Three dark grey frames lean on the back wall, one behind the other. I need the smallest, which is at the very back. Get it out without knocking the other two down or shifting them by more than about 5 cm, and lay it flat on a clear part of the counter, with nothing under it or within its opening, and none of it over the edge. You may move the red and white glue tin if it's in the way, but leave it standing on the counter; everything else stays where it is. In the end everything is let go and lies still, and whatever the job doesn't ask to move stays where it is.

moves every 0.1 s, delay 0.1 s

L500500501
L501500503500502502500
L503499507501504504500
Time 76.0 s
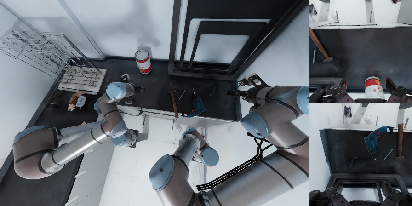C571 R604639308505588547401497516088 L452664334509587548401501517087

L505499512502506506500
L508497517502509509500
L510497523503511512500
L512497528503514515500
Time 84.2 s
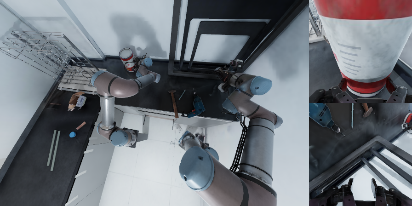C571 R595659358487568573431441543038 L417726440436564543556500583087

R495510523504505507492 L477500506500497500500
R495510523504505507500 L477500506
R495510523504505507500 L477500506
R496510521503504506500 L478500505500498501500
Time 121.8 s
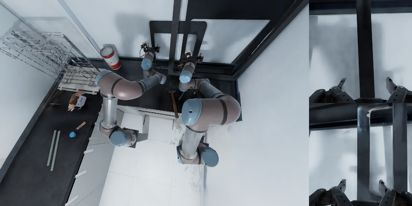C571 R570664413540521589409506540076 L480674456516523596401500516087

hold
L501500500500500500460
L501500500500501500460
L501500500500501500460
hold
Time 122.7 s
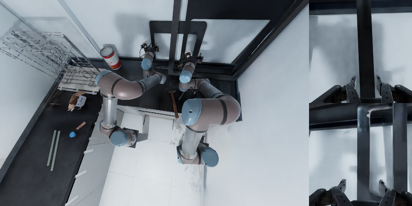C571 R570665413540521589409506540076 L480674457516523596401500517035

L500500499500500500465
L500500499500500500466
L500500499500500500466
L500500499500500500466
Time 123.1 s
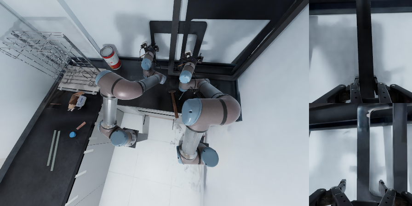C571 R570665413540521589409506540076 L480674456516523596401500517033

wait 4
R494500500 L496499501
R488501501500499501500 L492498502
R482501501500498501500 L488497502
R478502501500497501500 L484497503
R476502501500497501500 L482496503
R475502501500497501500 L481495504
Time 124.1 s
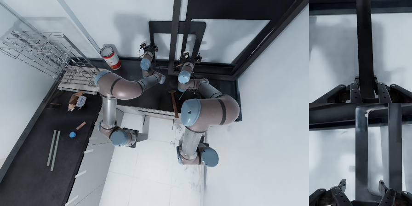C571 R566665414539521590408505539076 L477673457517523596401500517033

R475502502500497501500 L481495504
R481501501 L485495503
R481501502500497501500 L483495503
R481501501 L481495503
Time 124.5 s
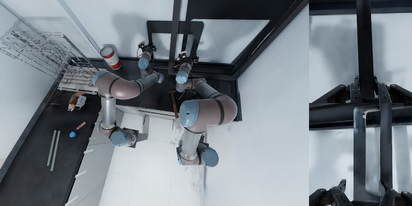C571 R561665414537521591407504537076 L474673458516524596401500517033

R479502502500497501500 L478495503
R476502502500497501500 L476495504
R476502502500497501500 L475495504
R475502502500497500500 L475495504
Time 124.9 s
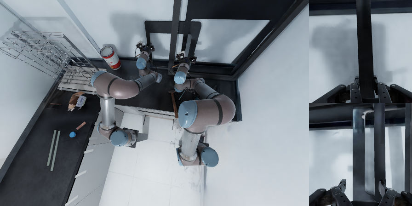C571 R556665414534521592406504534076 L469673458516524596401500517033

R475502502500497500500 L475495504
R480502501 L479495504
R480501501500497501500 L479495504
R480501502 L479495504
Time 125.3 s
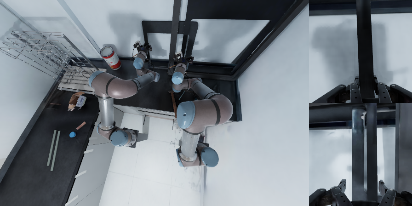C571 R550665415532521592405503532076 L463673459516524596401500517033

R478501502 L477495504
R476502503500497501500 L476495504
R476502503 L475495504
R476502503500497501500 L474495504
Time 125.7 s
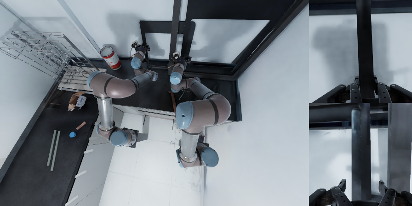C571 R545665415530521593405503530076 L458673460516524596401500517033

R476502503 L474495504
R480501502 L479495503
R480501503499498500500 L479495504
R480501503 L479495504
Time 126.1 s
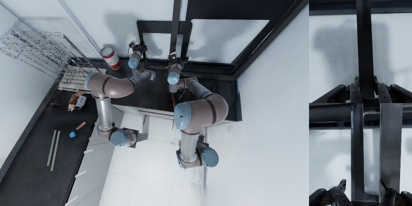C571 R539666416528521594404502528076 L453673461516524596401500517033

R478502503500498500500 L477495504
R477502504 L476495504
R476502504500498501500 L475495504
R476502504 L475495505
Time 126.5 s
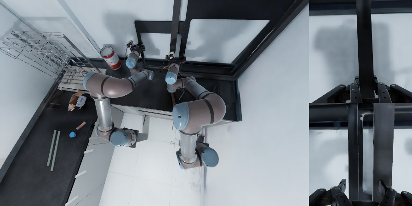C571 R534666417527522594404502527076 L447673462516524596401500517033

R476501504500497501500 L474495505
R480501503 L479495504
R480501503 L479496504
R480501504 L479496504
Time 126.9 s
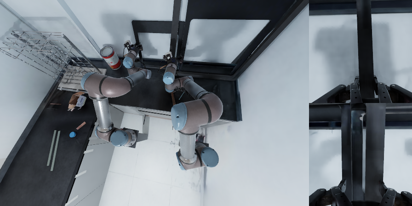C571 R529666418525522594403501525076 L442673463516524596401500517033

R478501504499498500500 L478497505
R477501505 L476497505
R477502505499498500500 L475497505
R476502505 L475497505
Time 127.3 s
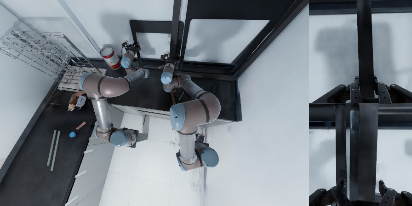C571 R524666419523522595403502524076 L437673464516524596401500517033

R476502505500498501500 L475497505
R480501504 L479497504
R480501504 L479497504
R480501504500498501500 L479497505
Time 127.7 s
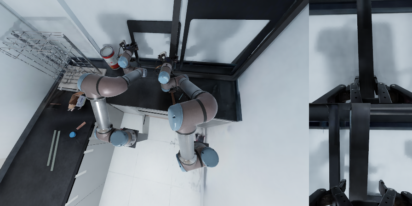C571 R518666420522522595403501522076 L431673464516524596401500517033

R479501504 L478497505
R477502504 L476498505
R477502504500498500500 L475498505
R476502504 L475498505
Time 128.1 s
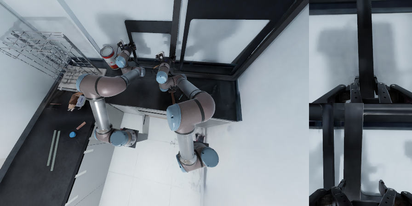C571 R513666421520522595402500521076 L426673465516524596401500517033

R476502504500498500500 L475497505
R480501504 L479497504
R481501505 L479497504
R481502507500498501500 L479497505
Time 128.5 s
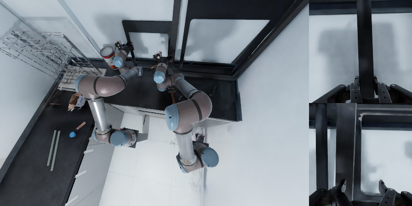C571 R508667422519522596402501519076 L420673466516524596401500517033

R480502508 L477497505
R479502509 L476497505
R478502509 L475497505
R478502509500498500500 L475497505
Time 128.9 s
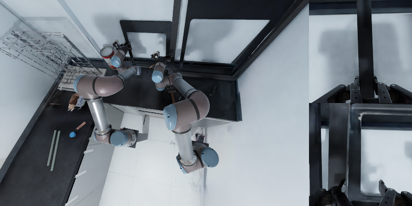C571 R503667424518522596402500518076 L415673467516524596401500517033

R479503509 L476497505
R482503508 L479497504
R486503510 L481498504
R490503511 L482498504
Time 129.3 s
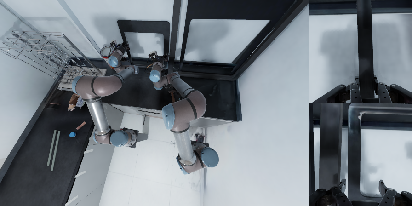C571 R498667426516522596401500517076 L410673468516524596401500517033

R493503513 L483498504
R495503513 L484497504
R496503513 L485497503
R497503512 L486497503
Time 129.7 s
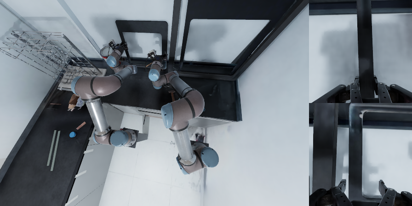C571 R497668429516522596401500517076 L406673469516524596401500517033

R497503511 L488497503
R498503510 L489497503
R498503509 L490497503
R498502508 L491497502
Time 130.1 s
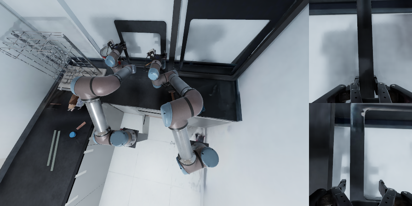C571 R496668431516522596401500517076 L403673469516524596401500517033

R499502507 L491497502
R499502507499499501500 L492498502
R499502506 L493497502
R499502506 L493497502
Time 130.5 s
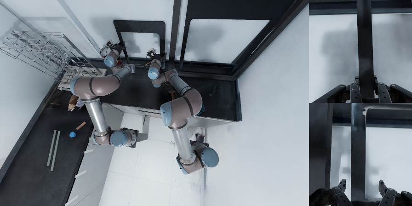C571 R495669433516522596401500516076 L402673469516524596401500517033

R499502505 L494497502
R500502505 L494497502
R500502505 L495498502
R500502505 L495498501
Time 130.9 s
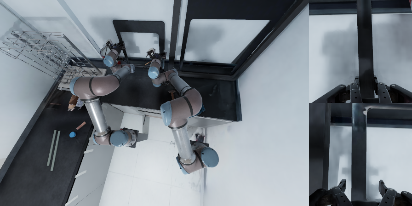C571 R495669434515523596401499516076 L400673470516524596401500517033

R500502505 L495498501
R500502504 L495497501
R500502504 L495497502
R499502504 L495497502
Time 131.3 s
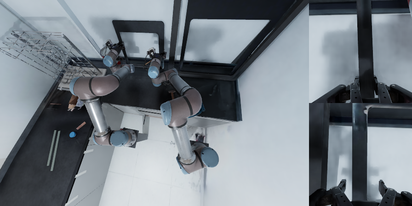C571 R495669435515523596401499516076 L399673470516524596401500517033

R499502504 L495497502
R499502505 L495497502
R500501504 L496497501
R500501503 L497497501
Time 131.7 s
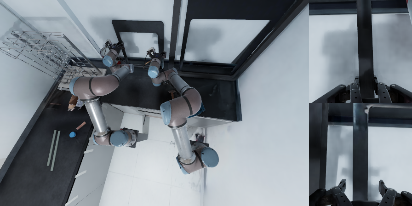C571 R495669436515523596401499516076 L398673470516524596401500517033

L498497501
L498497501
L498497501
L499498501
L499498501
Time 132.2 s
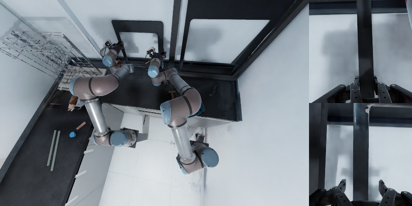C571 R495669436515523596401499516076 L398672470516523596401500517033

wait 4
R501502511
R505508536
R510513559
R512515564
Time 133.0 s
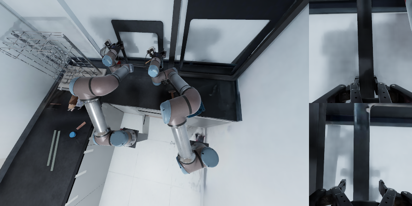C571 R495671441515523596401499516076 L398672470516523596401500517033

R510512551
R507508533
R504505518
R502502508
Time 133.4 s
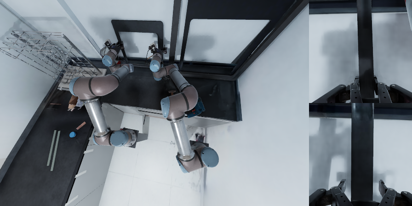C571 R498673453515523596401499516076 L398672470516523596401500517033

R501501504
hold
hold
hold
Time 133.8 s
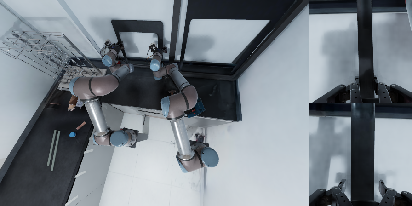C571 R498674454515523596401499516076 L398672470516523596401500517033

hold
R500500500500500499460
R500500500500500499460
R500500500500500499460
hold
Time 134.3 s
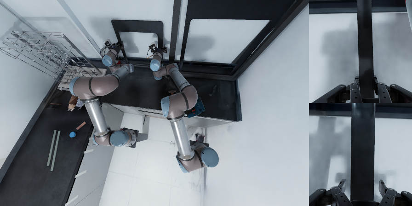C571 R498674454515523596401500516069 L398672470516523596401500517033

R500500500500500500460
R498501496500499500460 L503501499
R497501496500499500460 L504501499
R497501496500499500460 L504501500
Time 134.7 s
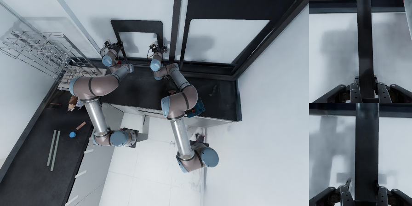C571 R499673454516522596401500517052 L397672470515523596401500516033

R497501497500499500460 L504500500
R497501498 L503500500
R497501498 L503500500
R496501498 L503500500
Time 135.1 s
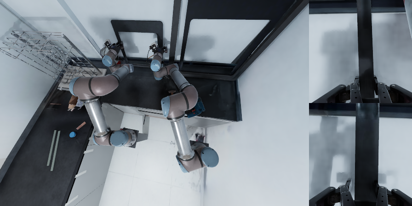C571 R499673453516522596401500517052 L397672470516523596401500516033

R496501498 L503500500
R495501492497499501490 L502500494497501500490
R494501487495499501490 L501501488495501501490
R493502481492499502490 L500501482493501501490
R492501477491499502490 L499500478492501501490
R492501475491499502490 L498499476491500501490
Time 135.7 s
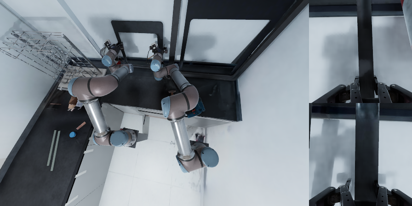C571 R499674451516527595401500517052 L397673468516527595401500516033

R492499474491499502490 L498499476491500501490
R492498473491500502490 L498498475491500501490
R492497476492500502490 L498498479492501501490
R492498476492500502490 L498500479492501502490
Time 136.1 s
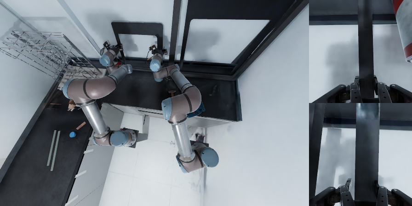C571 R498675445516534593401500517052 L396673462515535593401501516033

R492500476492500502490 L498502479492501502490
R492502476491499502490 L499504478491501502490
R492502475490499502490 L499506477490501502490
R492503475490499502490 L498507476489501502490
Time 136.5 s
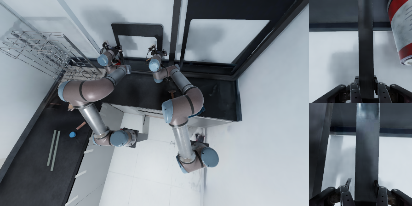C571 R497676440515542590401500517052 L395674457515541590401500516033

R492503474490499502490 L498507476489501502490
R492502477491499502490 L498506478491501501490
R492504477491499502490 L499507479491500501490
R492505478491499502490 L499509479490500501490
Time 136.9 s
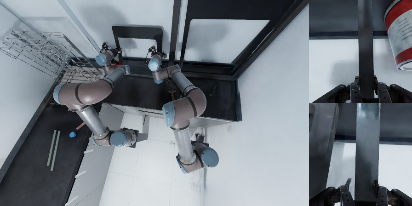C571 R496678434515549586401500517052 L394676452514549586401500516033

R492507477490500502490 L499510479490500501490
R492508477490500503490 L498511479489501502490
R492509476490500503490 L499512479489501502490
R492509476490499503490 L499512478489501502490
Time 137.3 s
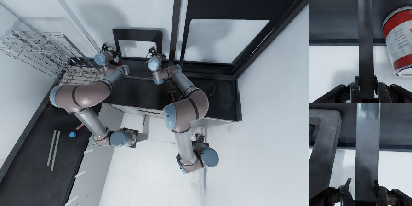C571 R496681430514557581401500517052 L393679447513556582401500516033

R493506480492499502490 L499510482491501501490
R493507481492499502490 L499511483491501501490
R493508482491499502490 L499513483491501501490
R493510481491499502490 L499515483490501502490
